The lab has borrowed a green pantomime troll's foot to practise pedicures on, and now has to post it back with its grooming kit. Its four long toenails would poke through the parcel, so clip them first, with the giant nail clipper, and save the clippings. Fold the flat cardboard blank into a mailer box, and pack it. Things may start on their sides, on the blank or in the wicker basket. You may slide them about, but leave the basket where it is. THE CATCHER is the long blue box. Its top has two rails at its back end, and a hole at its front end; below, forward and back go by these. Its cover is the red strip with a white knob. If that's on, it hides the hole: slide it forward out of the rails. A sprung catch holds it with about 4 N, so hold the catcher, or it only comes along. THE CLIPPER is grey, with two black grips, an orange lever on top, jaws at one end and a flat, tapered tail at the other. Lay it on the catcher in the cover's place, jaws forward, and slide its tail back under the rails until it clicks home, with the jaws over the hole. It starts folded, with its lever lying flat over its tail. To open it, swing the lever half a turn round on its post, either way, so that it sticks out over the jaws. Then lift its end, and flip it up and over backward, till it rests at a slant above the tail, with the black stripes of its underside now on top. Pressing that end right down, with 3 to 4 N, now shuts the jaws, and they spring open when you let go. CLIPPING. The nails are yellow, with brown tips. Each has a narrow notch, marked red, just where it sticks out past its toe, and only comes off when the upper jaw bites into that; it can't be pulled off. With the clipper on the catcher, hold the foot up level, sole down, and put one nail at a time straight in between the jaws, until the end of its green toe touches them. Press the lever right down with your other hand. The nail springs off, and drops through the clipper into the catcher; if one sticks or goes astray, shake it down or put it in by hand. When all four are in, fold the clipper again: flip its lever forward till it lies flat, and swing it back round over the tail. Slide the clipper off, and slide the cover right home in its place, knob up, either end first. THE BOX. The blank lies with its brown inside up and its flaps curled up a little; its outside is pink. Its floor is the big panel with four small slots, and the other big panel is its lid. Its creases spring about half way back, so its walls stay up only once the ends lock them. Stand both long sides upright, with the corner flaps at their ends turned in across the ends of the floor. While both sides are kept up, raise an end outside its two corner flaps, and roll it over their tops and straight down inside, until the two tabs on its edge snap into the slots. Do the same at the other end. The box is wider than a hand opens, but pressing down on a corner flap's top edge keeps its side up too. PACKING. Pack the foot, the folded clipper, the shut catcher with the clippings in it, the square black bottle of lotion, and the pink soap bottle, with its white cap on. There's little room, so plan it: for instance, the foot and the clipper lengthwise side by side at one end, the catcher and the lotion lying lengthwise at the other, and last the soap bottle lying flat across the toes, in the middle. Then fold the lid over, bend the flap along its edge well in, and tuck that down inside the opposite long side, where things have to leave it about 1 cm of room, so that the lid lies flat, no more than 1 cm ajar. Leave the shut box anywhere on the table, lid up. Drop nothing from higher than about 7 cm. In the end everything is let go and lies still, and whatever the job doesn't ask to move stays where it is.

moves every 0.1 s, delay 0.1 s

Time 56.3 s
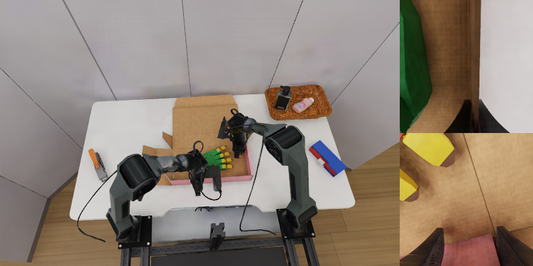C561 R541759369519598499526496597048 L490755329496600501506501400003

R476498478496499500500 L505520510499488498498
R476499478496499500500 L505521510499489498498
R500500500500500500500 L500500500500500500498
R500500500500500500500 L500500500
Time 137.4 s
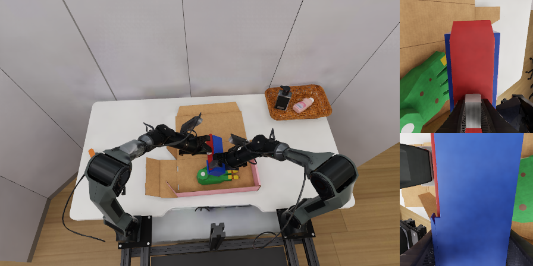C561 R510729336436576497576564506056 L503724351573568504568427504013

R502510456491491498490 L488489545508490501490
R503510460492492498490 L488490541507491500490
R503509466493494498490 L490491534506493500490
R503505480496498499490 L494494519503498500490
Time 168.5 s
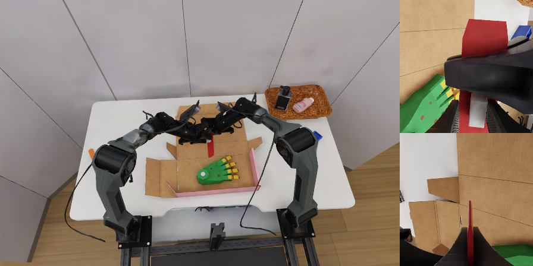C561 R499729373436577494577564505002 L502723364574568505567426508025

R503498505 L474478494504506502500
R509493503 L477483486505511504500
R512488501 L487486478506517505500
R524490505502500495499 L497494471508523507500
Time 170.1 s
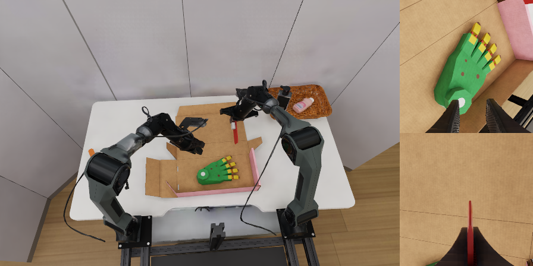C561 R530731390473596510596527509002 L493724349552585490576448461024

R536522515501501482499 L505504475509524507500
R529519511501500485499 L504504478508522506500
R525523509500500487499 L504505476508523507500
R523527508500500488499 L504507473509525508500
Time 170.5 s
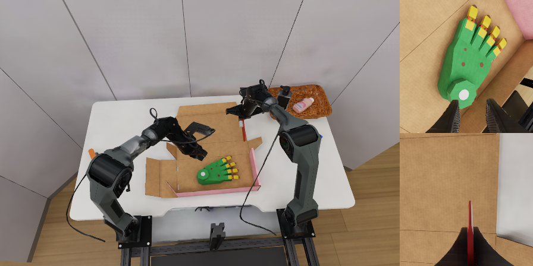C561 R540735395489599513599510508002 L494726344544589487572456446024

R519535505500500490499 L504508470510528510500
R515540503500500493499 L504509470511529510500
R509544498500500496499 L504508471511529510500
R506545495 L503509472511529510500
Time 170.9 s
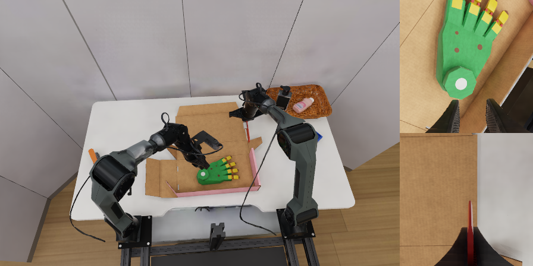C561 R546744397498599514600501508002 L495730336531594485562468428024

R504541495 L503508473511529510504
R503537495 L503509474511528510500
R503526496 L504509475511528509500
R502517497 L504509475511528510500
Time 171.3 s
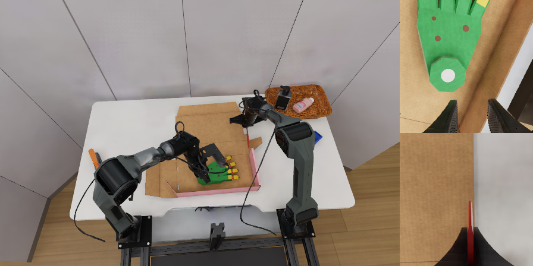C561 R547754396499599514600500507002 L496733328516598488545482412027

R501511497 L504511476510527510500
R501510497 L503513477510526510500
R501510497 L502517480508523509500
R501510497 L502519483507520507500
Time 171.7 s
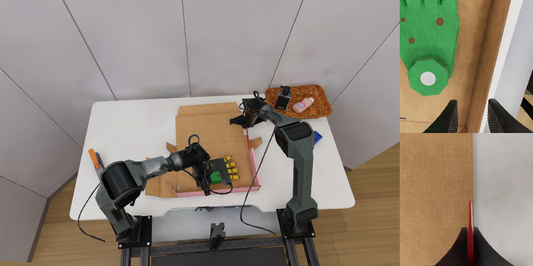C561 R548755396499599515600500507002 L497737321504600495524494403027

R501510497 L502522488505516505500
R501510497 L503525491504513504500
R501510497 L503526494502510502500
R501508497 L502525495502508501500
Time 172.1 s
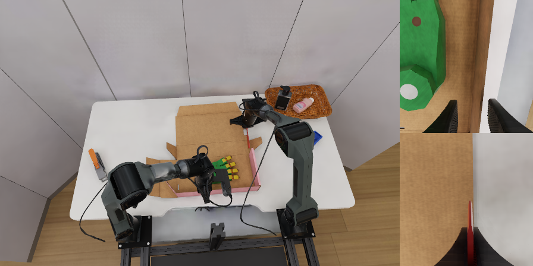C561 R548756396499599515600500507002 L497744318499600498515499401027

R500505497 L502520496502508501500
R499502499 L503517496501508501500
L503514496501508501500
L502512495501508501500
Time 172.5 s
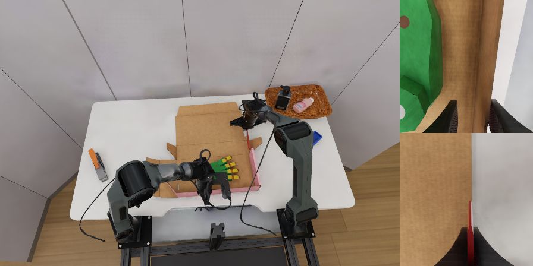C561 R548758395500599514600499508002 L497751318498600499515499401027

L502510495501508501500
L502507495501508501500
L502504495501508501500
L502502495501508501500
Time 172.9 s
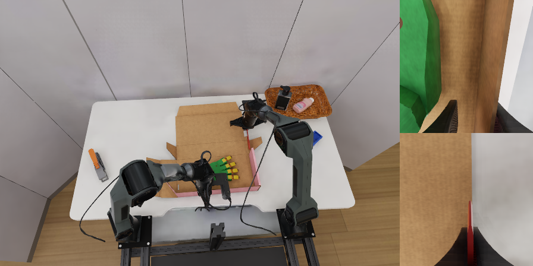C561 R548758395500599513600499508002 L497754318498600499515499401027

L501501495501508501487
L501501495501508501487
L501500496501507501494
L501500497501506501500
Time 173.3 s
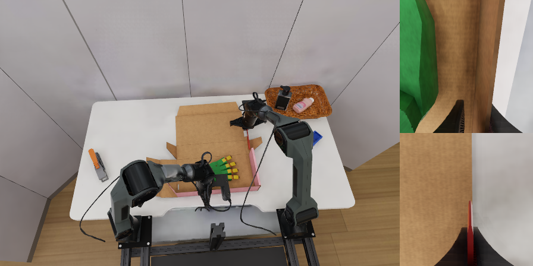C561 R548758395500599513600499507002 L497754318498600499513500401015

L501500498501506501500
L501500497500505501500
L501500498500505500484
L501500498500505500484
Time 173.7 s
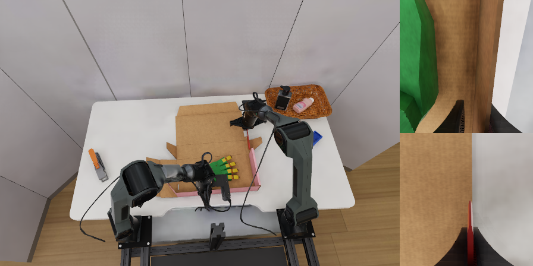C561 R548758395500599513600499507002 L497754318498600500513500401009

L501500498501505501500
L500500497500503501500
L500500497
L500500497
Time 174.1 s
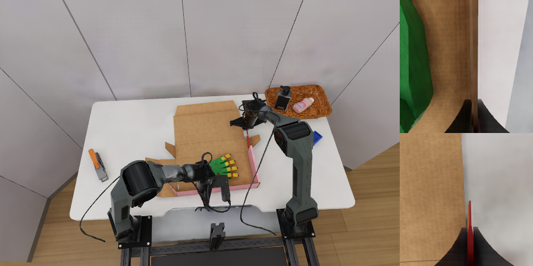C561 R548758395500599514600499507002 L497754318498600500510500400002

L500502497
L500504497
L500506498
L500508498
L500508498
L500508498
L500508498
L500508498
L500508498
L500508498
L500507498
L500507498
R500500497 L500508498
R500500494500499500499 L501508498
R500501492 L500508497
R499500490 L500507498
R499499490500498500499 L500507498
R499499489499497500499 L500508498
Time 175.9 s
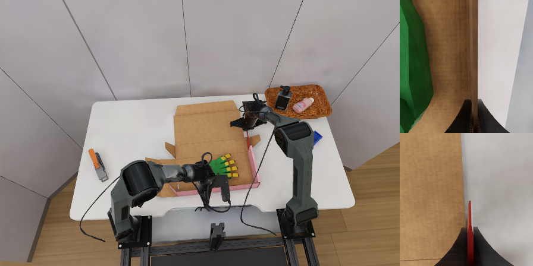C561 R548758394499599514600500507002 L497754318498600500510500400002

R499500487499497499499 L500508498
R499501485498496499499 L500508498
R498502485498497499499 L500508498
R499502487497497499499 L500508498
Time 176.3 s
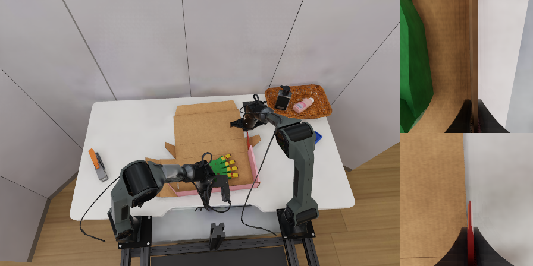C561 R548757394498599517600500508002 L497754318498600500510500400002

R499502487496498499499 L500508498
R500503488496498499499 L500508498
R500503488496498499499 L500508498
R500503487496498499499 L500507498
R500503488496498499499 L500508498
R500503488496498499499 L500508498
R500503488496498499499 L500507498
R500503488496498499499 L500507498
R500503488496498499499 L500508498
R500503488496498499499 L500508498
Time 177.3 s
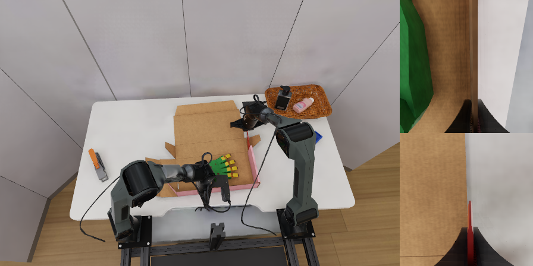C561 R548757393498598517600500509002 L497754318498600500509500400002

R500502490497499499499 L500508498
R500501492 L500507498
R499501494 L500507498
R499501495 L500508499
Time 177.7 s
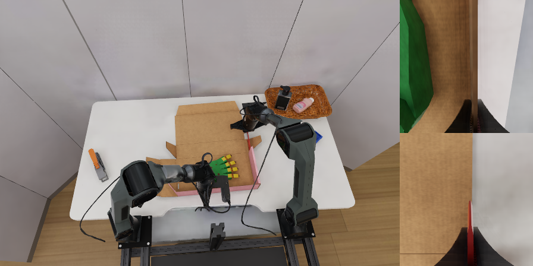C561 R548758392498599516599500511002 L497754318498600500508500400002

R499500496 L500508499
R499500496 L500507499
R499500496 L500507499
R499500496 L500508499
R499500496 L500508499
R499500496 L500507499
R499500497 L500507499
L500508499
